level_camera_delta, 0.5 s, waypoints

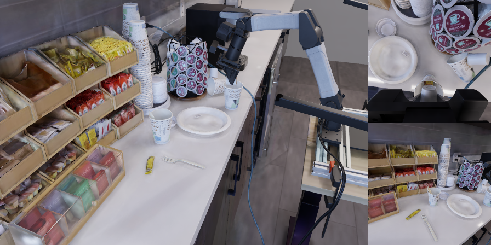R 210 546 1302, -31 95 7, 21 0 98, 40. Camera 681, 0 50 86, 100 0 0

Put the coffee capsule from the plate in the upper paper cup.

R506527498500500499496
